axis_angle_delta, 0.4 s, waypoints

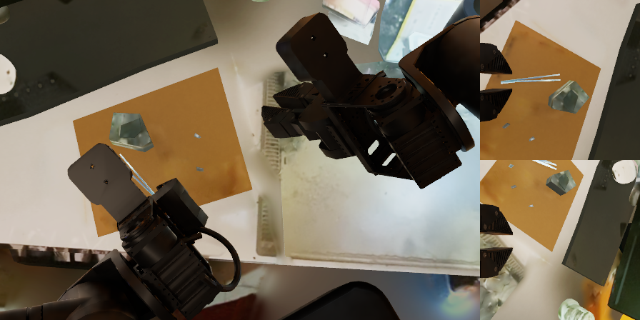R 396 -150 100, 55 19 -82, 34 -94 1, 17. L 373 46 45, 42 1 -91, 21 -97 9, 20. Camera 174 23 750, 27 -14 -95, -46 -89 0

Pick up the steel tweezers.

right position: 0.1 6.5 -1.2; rotation: 0.56 -0.15 -0.82 0.8; gripper: 1.6
left position: -1.5 0.7 0.2; rotation: -0.12 -0.81 -0.58 11.3; gripper: 1.6
